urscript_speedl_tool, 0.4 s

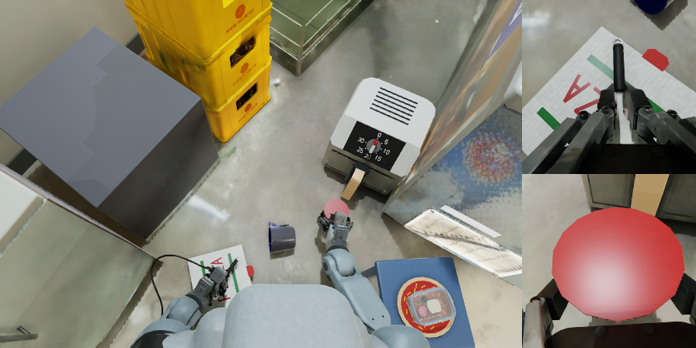R 275 1359 378, 13 66 74, 99 -1 -17, 88. L -135 1365 156, 35 80 49, 82 0 -57, 13. Camera 1449, -1 93 37, 100 1 0

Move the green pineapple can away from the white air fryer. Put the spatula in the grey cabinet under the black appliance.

speedl(in_tool([-0.002, 0.000, 0.001, 0.00, -0.01, 0.00]), a=5) # right
rq_move(62) # right
speedl(in_tool([-0.003, 0.000, 0.002, 0.00, 0.00, 0.00]), a=5) # left
rq_move(247) # left
